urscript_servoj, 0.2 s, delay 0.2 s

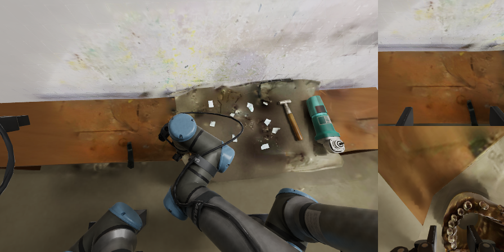R joints -37 -97 -126 -48 91 0, 363 -31 49, 0 0 -100, 80 -60 0, 39. L joints -46 -53 -111 -84 72 39, 375 355 423, 50 0 -87, 1 -100 0, 87. Camera 240 -38 736, 33 -2 -95, -4 -100 1
servoj([-0.6385, -1.7009, -2.2028, -0.8365, 1.5835, -0.0049]) # right
rq_move(142) # right
servoj([-0.8082, -0.9237, -1.9286, -1.4720, 1.2481, 0.6886]) # left
rq_move(2) # left

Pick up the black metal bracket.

servoj([-0.6367, -1.6483, -2.1721, -0.9173, 1.5829, -0.0032]) # right
rq_move(141) # right
rq_move(0) # left
